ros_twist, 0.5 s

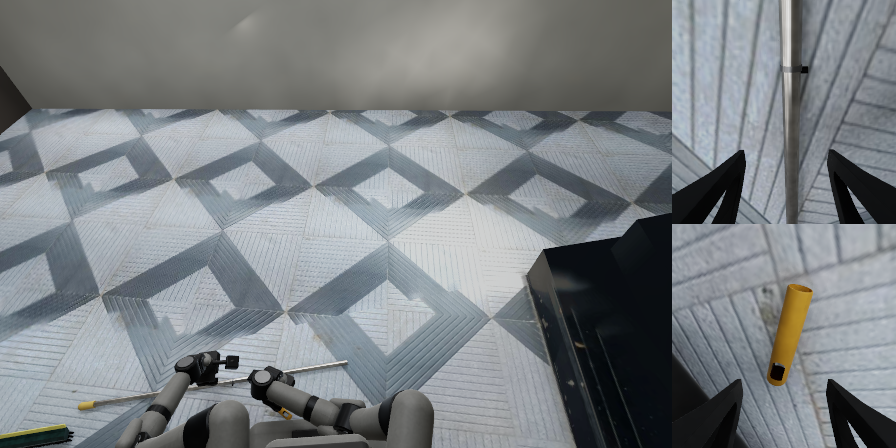R 277 158 74, -21 8 -97, 87 -43 -23, 58. L 379 397 79, 0 -1 -100, -100 -6 0, 58. Camera -85 -54 1359, 67 -2 -74, -6 -100 -3

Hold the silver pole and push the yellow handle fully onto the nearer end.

right_twist: {linear: {x: 0.000, y: 0.004, z: -0.004}, angular: {x: -0.01, y: 0.00, z: -0.04}}
right_gripper: {position: 0.058}
left_twist: {linear: {x: 0.001, y: 0.001, z: -0.004}, angular: {x: 0.00, y: 0.00, z: 0.01}}
left_gripper: {position: 0.058}
